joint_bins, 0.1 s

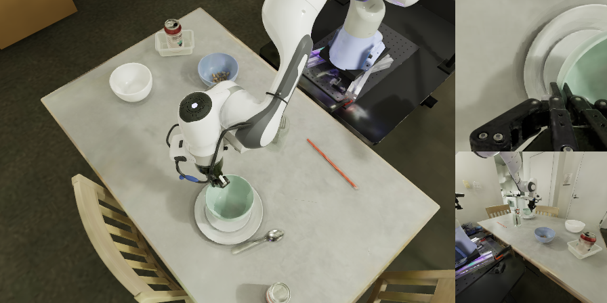R joints 3 46 3 -82 4 128 1, 719 83 105, -2 8 -100, 0 100 8, 6. Camera 933 394 994, -31 -36 -88, -76 65 0

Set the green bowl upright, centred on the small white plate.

128 129 128 128 128 129 128 0
